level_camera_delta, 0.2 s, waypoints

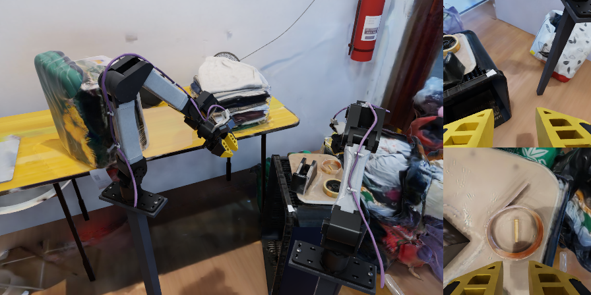R 473 754 1046, -9 92 38, 97 0 23, 16. L 35 620 867, 77 48 -42, -47 -1 -88, 30. Camera 721, 0 57 82, 100 0 0

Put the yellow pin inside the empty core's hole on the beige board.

R499505498499500500499 L500500500500500500501
